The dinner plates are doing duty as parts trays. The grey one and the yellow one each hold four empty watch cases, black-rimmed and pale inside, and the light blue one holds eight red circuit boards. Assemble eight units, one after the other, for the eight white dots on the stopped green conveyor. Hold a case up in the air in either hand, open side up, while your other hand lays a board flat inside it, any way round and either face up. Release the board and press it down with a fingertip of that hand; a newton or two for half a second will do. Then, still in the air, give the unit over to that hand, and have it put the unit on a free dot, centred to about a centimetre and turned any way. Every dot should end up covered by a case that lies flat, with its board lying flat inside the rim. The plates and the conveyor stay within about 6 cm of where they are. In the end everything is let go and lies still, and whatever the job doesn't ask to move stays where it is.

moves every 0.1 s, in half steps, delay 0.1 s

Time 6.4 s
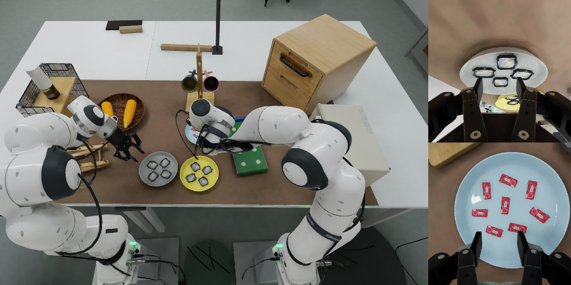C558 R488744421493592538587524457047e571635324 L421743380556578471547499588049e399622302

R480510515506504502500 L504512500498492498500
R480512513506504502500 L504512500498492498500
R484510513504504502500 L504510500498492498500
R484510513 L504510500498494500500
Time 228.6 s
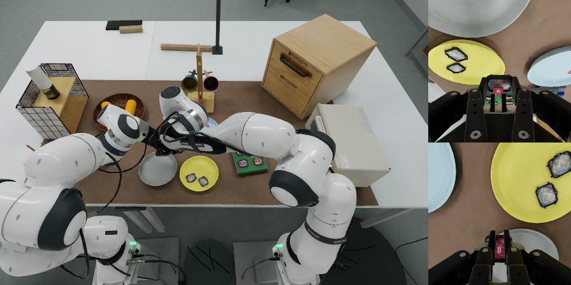C558 R470731386501600499501499400013e560634314 L463733386564577501499500600037e408622283

hold
hold
hold
hold
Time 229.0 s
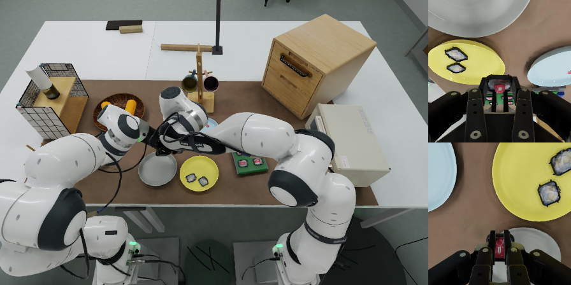C558 R469732386500600500501500400013e559635314 L463733386564577501499500600037e408622283

hold
hold
hold
hold
R504498500500500500540
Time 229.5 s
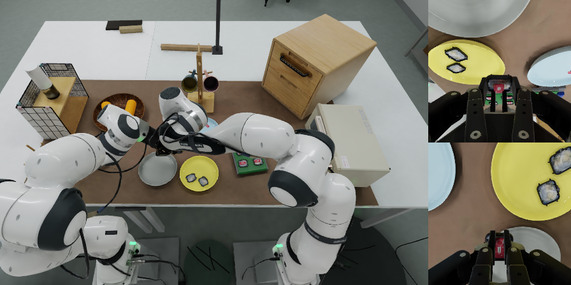C558 R469732386500600500500500400013e559635314 L463733386564577501499500600037e408622283

R504498500500500500540
R504498500500500500540
R504498500500500500527
R504498500500500500515
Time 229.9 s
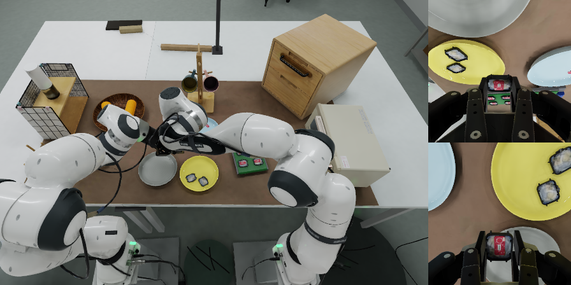C558 R469732386500600500500500400044e559635314 L463733386564577501499500600037e408622283

hold
hold
hold
hold
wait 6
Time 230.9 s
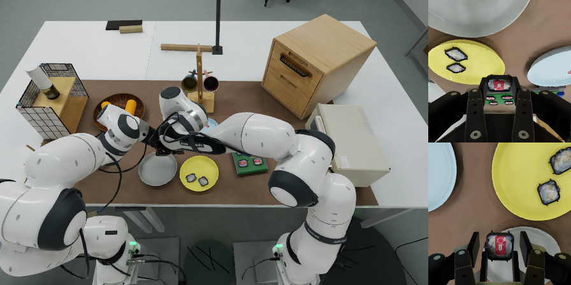C558 R469731386500600500500500400053e559635314 L463733386564577501499500600037e408622283

R505500518
R507496536
R505494548
R496492554
R477498539
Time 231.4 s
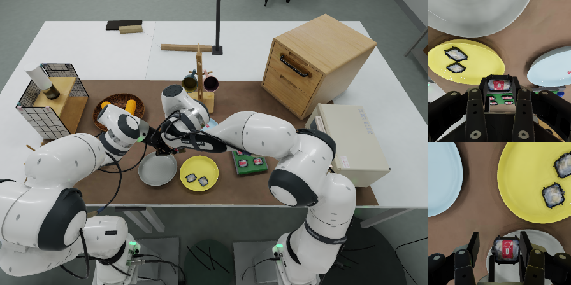C558 R471731390500600501499501400053e560635314 L463733386564577501499500600037e408622283

R465506523
R462510513
R468512507
R476508507
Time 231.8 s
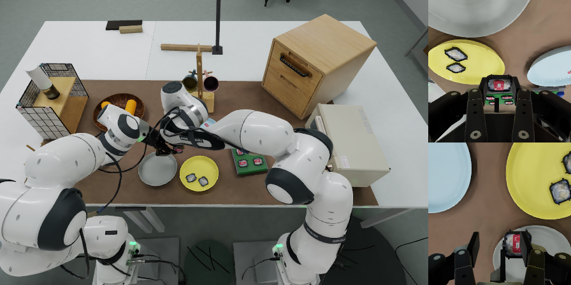C558 R469730392499600501499501400053e558636316 L463733386564577501499500600037e408622283

R482506507
R486504508
R486504506
R488504506
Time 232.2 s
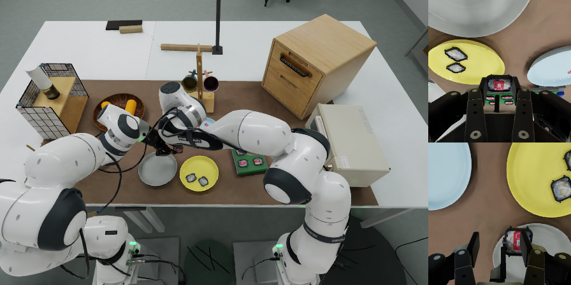C558 R468731393499600501500501400053e557637317 L463733386564577501499500600037e408622283

R488508506
R490512506
R494514506
R498514504
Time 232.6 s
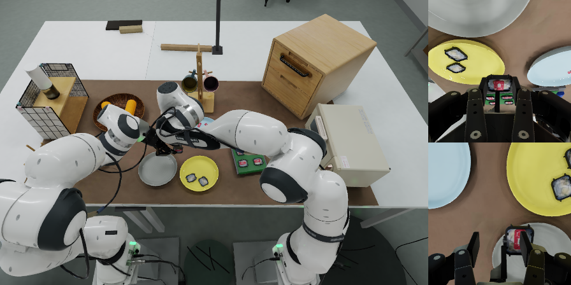C558 R467732393501600500500500400053e555638318 L463733386564577501499500600037e408622283

R498512504
R498512504
R500510504
R500508504
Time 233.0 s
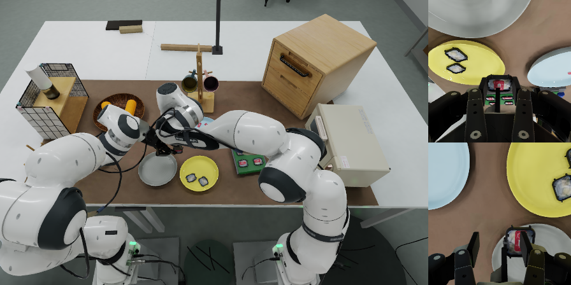C558 R466733393501600500500500400053e555639318 L463733386564577501499500600037e408622283

R494508504
R490510504
R490510504
R492510504
R494510504
R496510504
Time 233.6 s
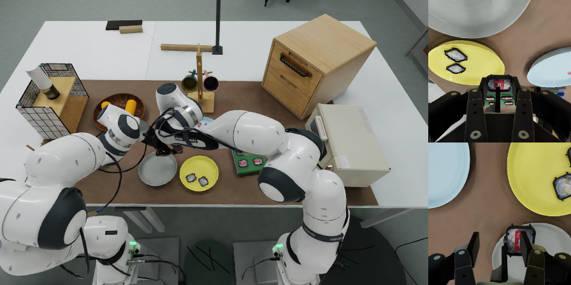C558 R466733393501600500500500400053e555639318 L463733386564577501499500600037e408622283

R496510502
R496508502
R496508502
R496508502
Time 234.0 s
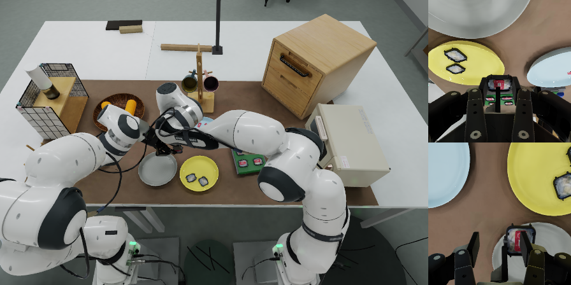C558 R466733393501600499500499400053e555639319 L463733386564577501499500600037e408622283

R496508502
R496508502
R496508502
R496508502
R496508502
R496508502
R496508502
R500484502
R502460500
R508452498
R514448492
R527458475 L496510498
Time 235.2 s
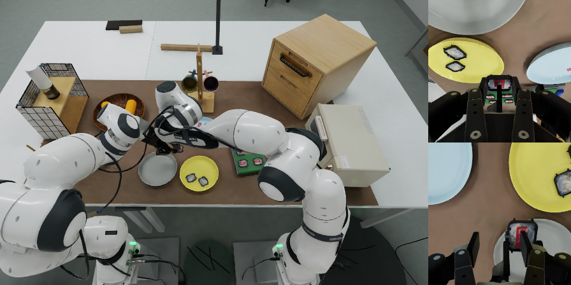C558 R465731394500600500500500400053e555639319 L464731386565576501500498600037e408622282

R535464457 L492516498
R535470459 L492516498
R537482455 L492516498
R533492457 L494516498
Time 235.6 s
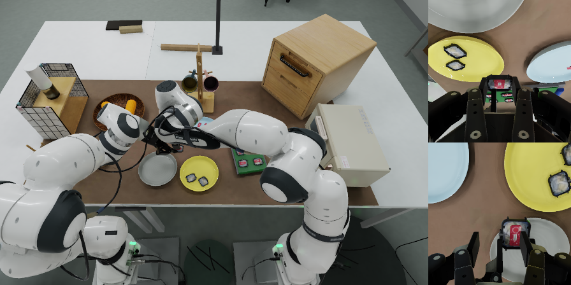C558 R465730391500600499501499400053e556638318 L464731386565576501500499600037e408622282

R529492465 L494512500
R525490473 L496508502
R521484481 L496502506
R520480485 L498500506
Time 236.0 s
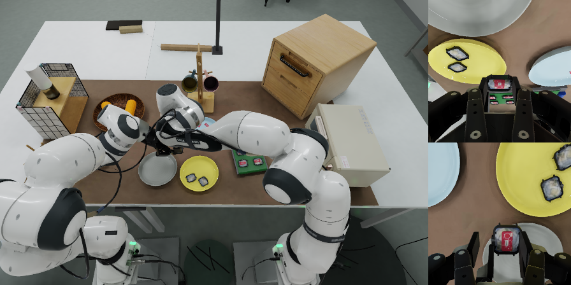C558 R467732388501600498502498400053e557637316 L463733385565576500499501600037e408622283

R518476487 L498500504
R518476489 L498500504
R516478489
R514492492
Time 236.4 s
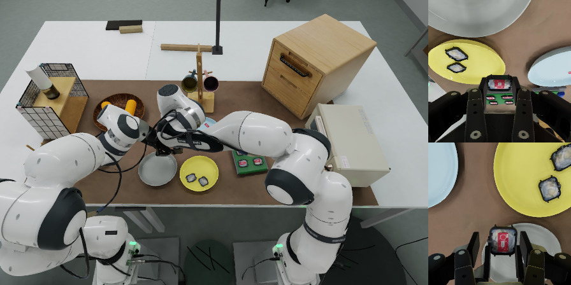C558 R468730387500600498501498400053e558636315 L463733385565576501499500600037e408622283

R512508498
R508516502
R504524506
R500524508
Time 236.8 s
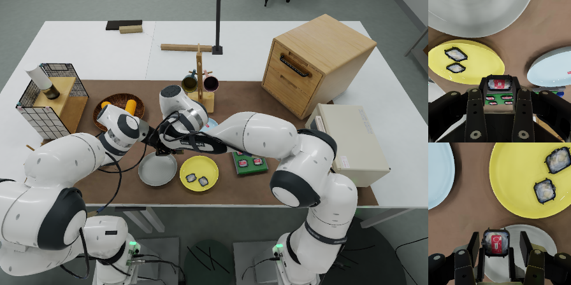C558 R469730385499600499500499400053e560634314 L463733386564576501499500600037e408622283

R498524510
R498518510
R496520512
R494522512
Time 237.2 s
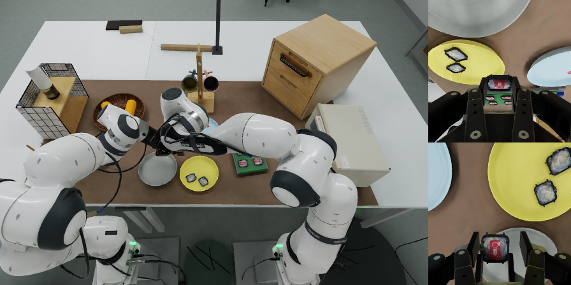C558 R470732385499600499500499400053e560634314 L463733386564576501499500600037e408622283

R494520512
R492516512
R492512514
R492510514
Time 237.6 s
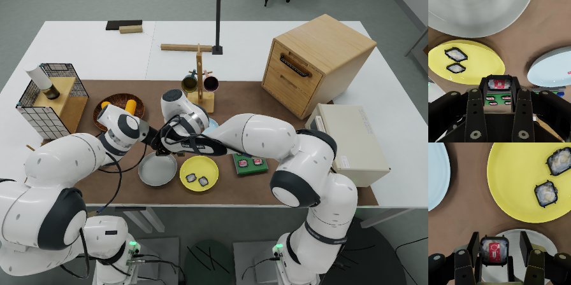C558 R470733385499600499500499400053e560634314 L463733386564577501499500600037e408622283

R492510514
R492510514
R492510514
R492508514
R492504512
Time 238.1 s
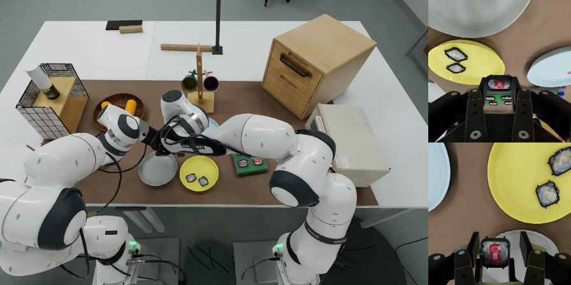C558 R470735385500600499500499400053e559635314 L463733386564577501499500600037e408622283

R494500508
R496498504
hold
R502496498
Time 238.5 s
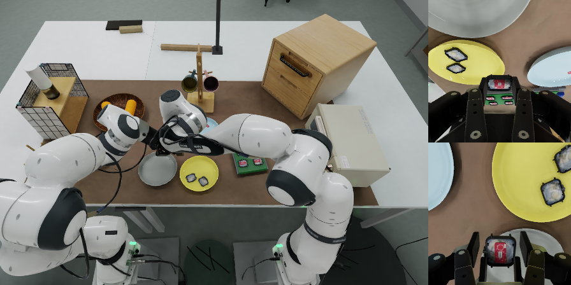C558 R468735387500600500500500400053e558636315 L463733386564577501499500600037e408622283

R504498498
R506498496
R506498496
R506498496
R506498496
R504498496
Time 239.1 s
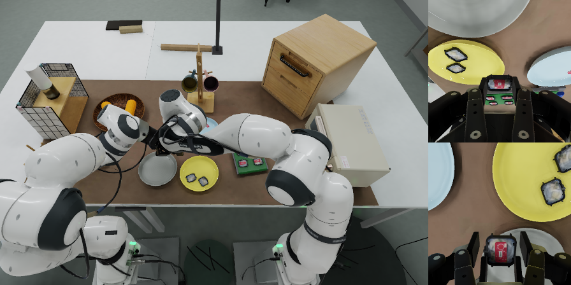C558 R468735387500600500500500400053e558636315 L463733386564577501499500600037e408622283

R502498498
hold
hold
R502498498500500500460
R502498498500500500460
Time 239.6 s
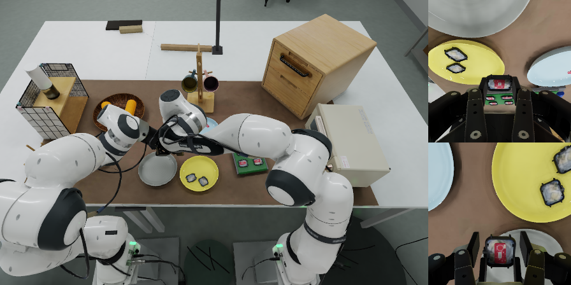C558 R469735387500600500500500400052e558636315 L463733386564577501499500600037e408622283

R502498498500500500460
R502498500500500500463
R502498500500500500463
R502498500500500500463
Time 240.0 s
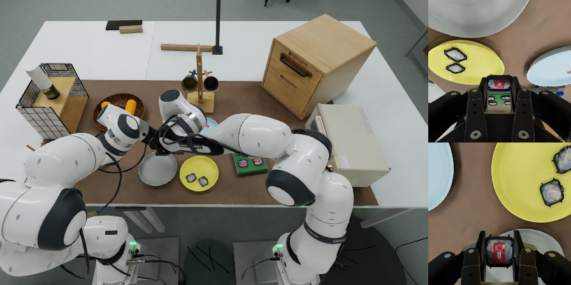C558 R469735386501600500500500400037e558636315 L463733386564577501499499600037e408622283

hold
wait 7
L500500498498500500514
L500500498498500500512
L500502498498500500512
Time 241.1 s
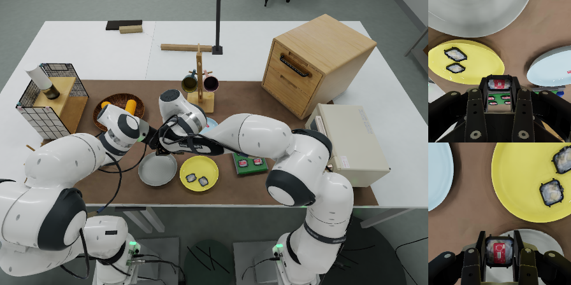C558 R469735386501600500500500400037e558635315 L463733386564577501499499600039e408622283

L500502500498500500507
R518504501 L494500500
R536508503 L490498500
R559510518500490500490 L484496500
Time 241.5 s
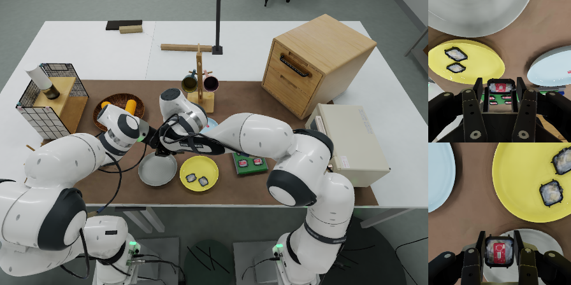C558 R470734387501600500499500400037e560635315 L463733386565576501499500600049e408622283

R575508532500482502490 L480494499
R573506540500478502490 L478492499
R575506546502472504490 L476490497
R571508548502466504490 L474488493
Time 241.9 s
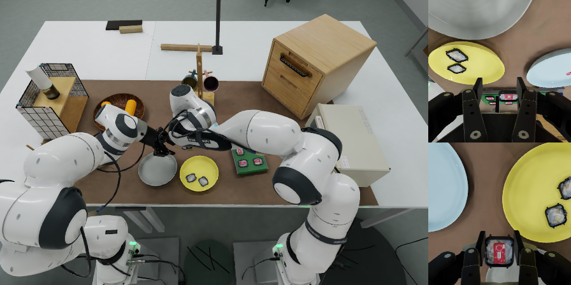C558 R482734393502600499507499400037e564633315 L460733386565576500499501600049e408622283

R570512550502462504490 L472488491
R570514554502460504490 L487494482502496500500
R570514556502458504490 L503502472502492500500
R568514558502458504490 L515506462502488498500
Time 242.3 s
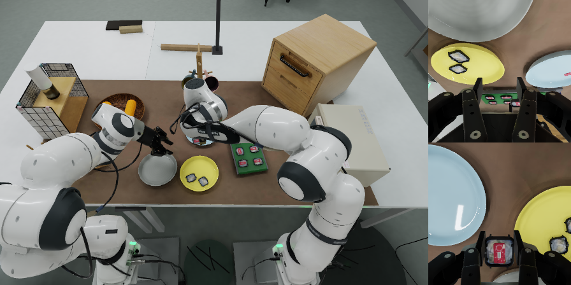C558 R492734400502600498522498403037e567632316 L458732385565576500498501600049e408622281

R566514558502458506490 L529508461502484498500
R566516560504458506490 L535512463504480498500
R564516560504458504490 L537514467506476498500
R543514541504422504490 L543520463506472498500
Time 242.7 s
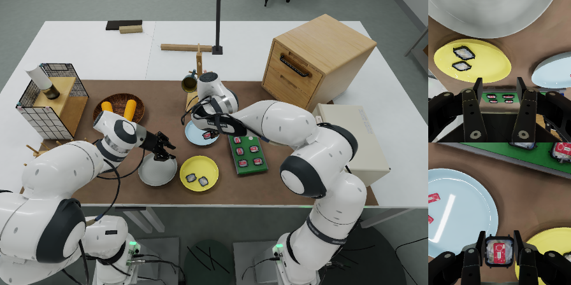C558 R504735409502600498541498409037e570632318 L463733380566575503493502600049e409623277

R519510523502386504490 L547522461506470498500
R498510508502360504490 L549526458504468498500
R488508500502346506490 L549528458504468498500
R509512516502376506490 L541526461504470498500
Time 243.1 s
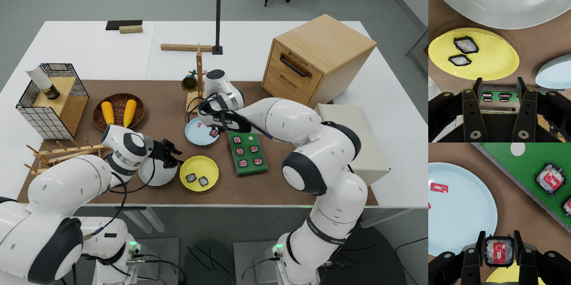C558 R510736413502600498582497442037e572632319 L471737375568573513480502598049e409624271

R537514537502410504490 L533524467504472498500
R558518554502436504490 L527522473504474498500
R566522562504448504490 L521520479504478500500
R564526566504454504490 L519520481504482500500
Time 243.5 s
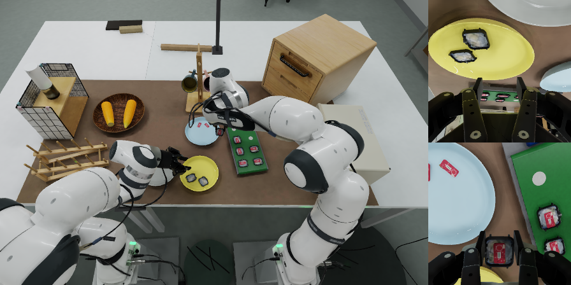C558 R518736418502600498599498488037e574632321 L479741370567571522466502594049e410625267

R560532566504456504490 L515522482506484500500
R556542566502460502490 L512522486506486502500
R550548566502466502490 L508524486504488502500
R542548563504472502490 L506524488502490504500
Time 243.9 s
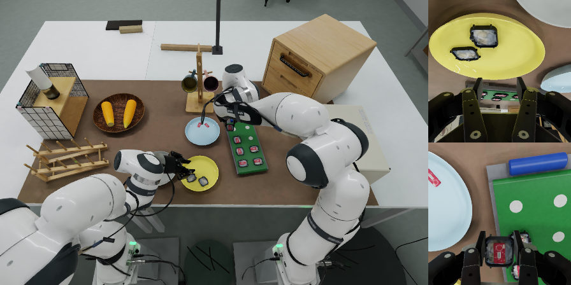C558 R528739425501600498600499504037e577632323 L481742368567569528460502592049e410625266

R524540555504478502490 L502520492502494504500
R509544544504484502490 L502518494502494504500
R497544536504490502490 L504518496504496504500
R491546530504492502490 L504516496504496504500
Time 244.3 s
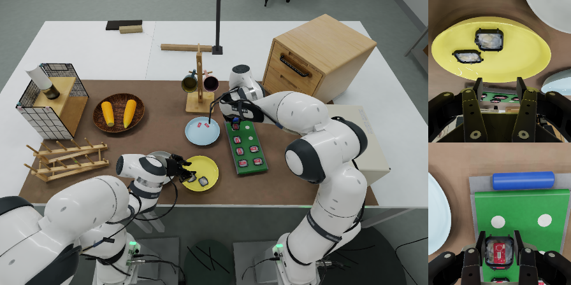C558 R534744429501600498599499512037e577634327 L482744367566569530457502590049e411625267

R491544528504494502490 L504516498502496504500
R491534526504494502490 L504512500
R493532524504494502490 L504510502
R491530524504496502490 L504512502
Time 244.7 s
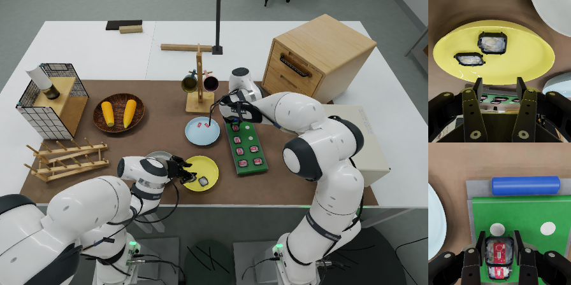C558 R534748430501600498599499513037e576636329 L483746366566569530457502590049e411625268

R491532522504496502490 L504512502
R491530522504496502490 L502512502
R491530520504496502490 L502514504e497492530
R491530520504496502490 L500514504e497492532
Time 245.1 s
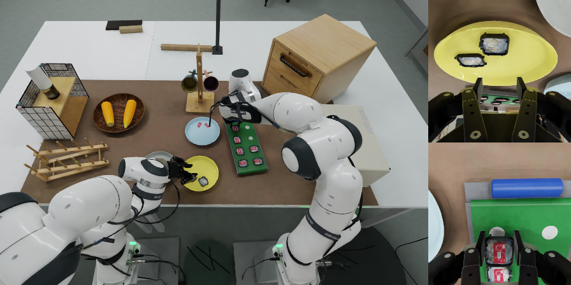C558 R534750430501600498599499514037e576636330 L483747366566569530457502590049e412625269

R491524520504496502490 L500512504
R491522518504496502490 L500510504
R491518518504496502490 L500508504
R493516518504496502490 L500506504
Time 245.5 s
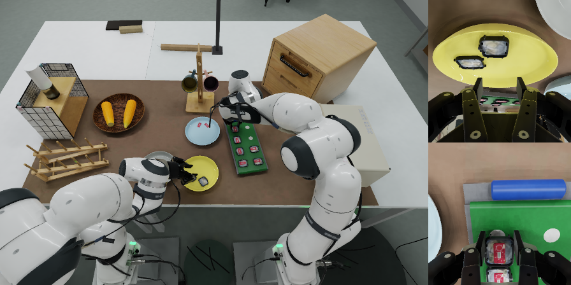C558 R534751431501600498599499514037e576637330 L483748366566569530457502590049e412624271

R493516518504496502490 L500504502
R493516518504496502490 L500504502
R494514516
R496512512
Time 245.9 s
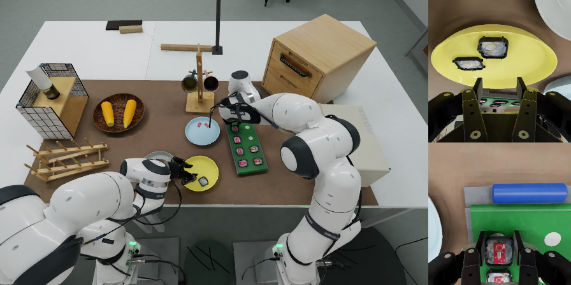C558 R534752432501600499599500514037e576637331 L483748366564570531456500590049e411624272

R496506508
R498500506
R498496504
R498496502
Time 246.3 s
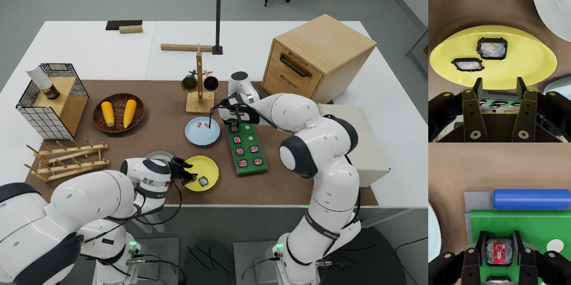C558 R533754433500600500599500515037e575638332 L483748366564570531456500590049e411624273

hold
hold
hold
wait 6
R500500496500500500514
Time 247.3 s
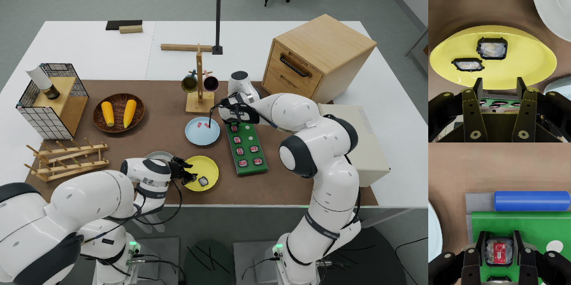C558 R533753433500600500599500515037e575638332 L483748366564570531456500590049e411624273

R500500496500500500510
R500500496500500500510 L490504490500500504500
L479508479498500508500
R500488496 L471514471494500512500
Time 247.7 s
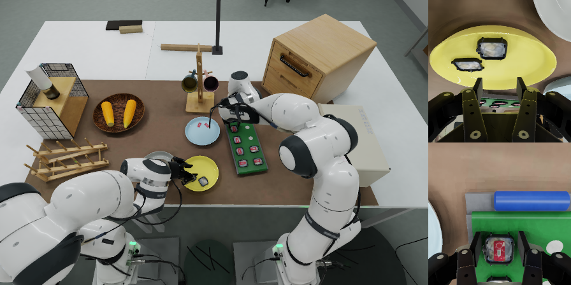C558 R533753433500600500599500515047e575638332 L483749366564570532456500590049e411624273

R500476496 L465520465492500516500
R486454498502506500500 L467522467492500514500
R472434499506512500500 L471524473494500512500
R444436498510522502500 L477520481496500508500
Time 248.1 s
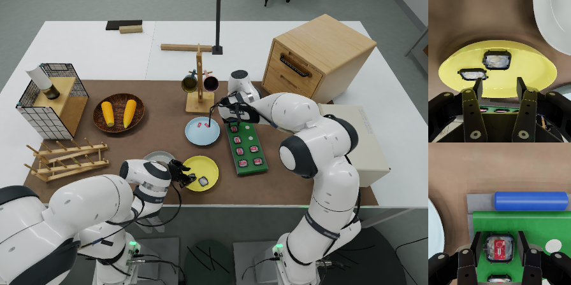C558 R533751434500600500599500515047e575638331 L480751363560574530456500590049e410624271

R422446498514528502500 L482514487496500506500
R412462497516530502500 L486510490496500504500
R408480501516532502500 L490508490
R406492507518534503500 L490508490e492498504
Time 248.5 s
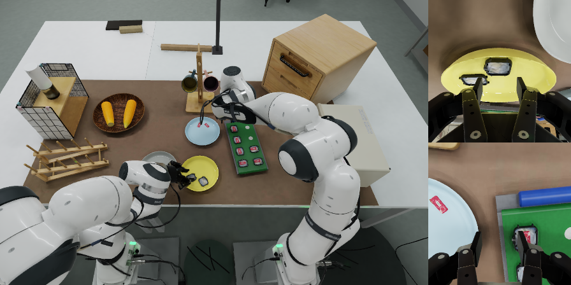C558 R522744433499600506600501503047e573637329 L479752362559575530455499589049e410624271

R406500513520534505500 L490508492e490498504
R403512519522534505500 L492506492
R401518523522534507500 L494506496
R407522523520532507500 L496504498
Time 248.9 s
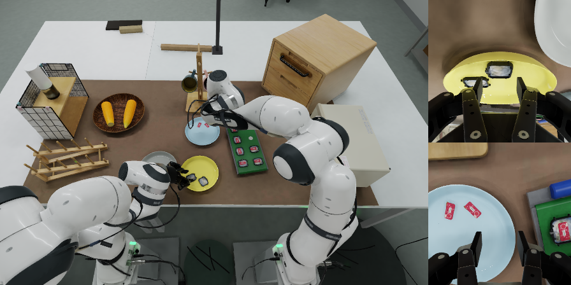C558 R507743433498599514599504488047e568638328 L478753361558576529455500590049e409624271

R433516522516524504500
R443516524514522504500 L500506500
R451514524514520504500 L500510500
R455512525514520504500 L502512500
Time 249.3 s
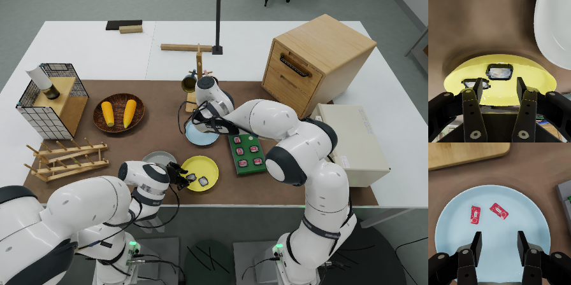C558 R496746434498598520597507475047e563641329 L477753361558577529455500589049e409624271

R457512521512518504500 L502514502
R469508517510512502500 L502512502
R473508517510510502500 L504512504
R477506517508508502500 L504512506e507496530
